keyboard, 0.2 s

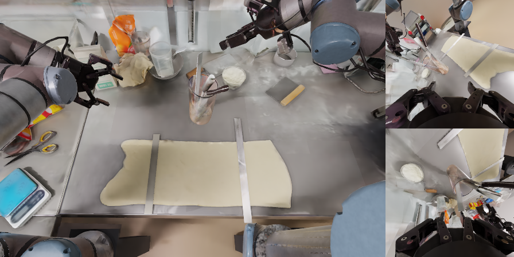R 106 416 510, -69 67 26, -53 -24 -81, 46. L -239 501 386, 69 72 5, -53 55 -65, 87. Camera 753, 1 89 46, 100 -1 0

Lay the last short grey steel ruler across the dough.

R> a10 f4 s2
